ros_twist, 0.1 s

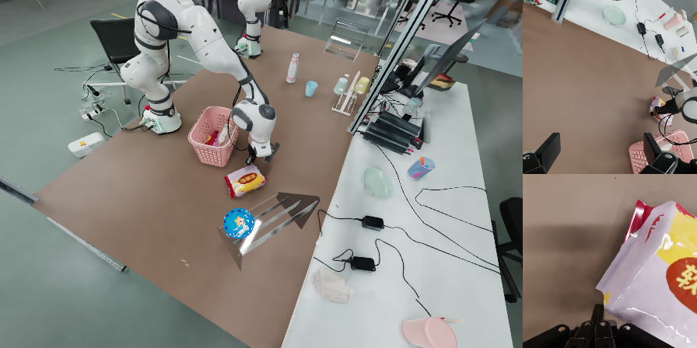R 560 -569 46, -14 0 -99, 1 -100 0, 0. L 431 9 458, 47 -50 -73, 1 -82 57, 88. Camera 838 -1155 884, -20 54 -82, 89 44 8

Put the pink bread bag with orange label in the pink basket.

right_twist: {linear: {x: 0.085, y: -0.010, z: 0.002}, angular: {x: 0.01, y: -0.11, z: -0.21}}
right_gripper: {position: 0.000}
left_twist: {linear: {x: 0.000, y: 0.000, z: 0.000}, angular: {x: 0.00, y: 0.00, z: 0.00}}
left_gripper: {position: 0.088}
